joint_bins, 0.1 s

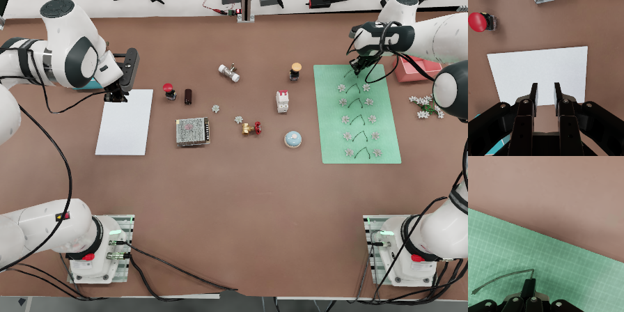R joints 12 39 -8 -100 10 138 -19, 661 -463 28, 0 3 -100, 31 -95 -3, 1. L joints 16 -18 -30 -141 -11 125 89, 429 406 245, 0 1 -100, -100 10 0, 23. Camera -53 25 1032, 33 3 -94, 0 -100 -3

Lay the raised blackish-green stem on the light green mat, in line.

128 128 128 128 128 128 127 0 128 128 128 128 128 128 128 62
